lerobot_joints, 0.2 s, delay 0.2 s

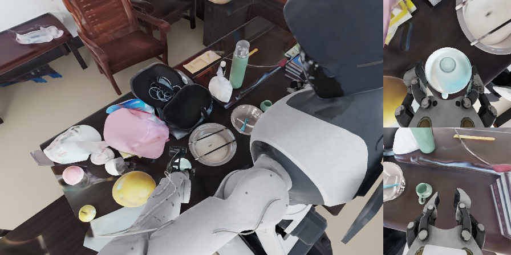R joints -154 -60 135 -114 -47 -29 1, 230 -480 133, 86 14 -50, 17 -99 0, 35. L joints -33 -10 79 -128 27 11 -8, 270 249 86, 41 -41 -82, -70 -71 0, 100. Camera 15 410 982, 38 -33 -87, -65 -76 0
{"right_j1.pos": -153.6, "right_j2.pos": -60.4, "right_j3.pos": 135.0, "right_j4.pos": -113.9, "right_j5.pos": -46.9, "right_j6.pos": -29.0, "right_j7.pos": 1.1, "right_grip.pos": 29, "left_j1.pos": -32.8, "left_j2.pos": -10.2, "left_j3.pos": 79.1, "left_j4.pos": -127.8, "left_j5.pos": 26.9, "left_j6.pos": 10.6, "left_j7.pos": -7.9, "left_grip.pos": 83}

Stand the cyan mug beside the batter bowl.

{"right_j1.pos": -153.6, "right_j2.pos": -60.4, "right_j3.pos": 135.0, "right_j4.pos": -113.9, "right_j5.pos": -46.9, "right_j6.pos": -29.0, "right_j7.pos": 1.1, "right_grip.pos": 29, "left_j1.pos": -29.6, "left_j2.pos": -12.4, "left_j3.pos": 77.5, "left_j4.pos": -126.8, "left_j5.pos": 25.8, "left_j6.pos": 11.8, "left_j7.pos": -5.8, "left_grip.pos": 60}
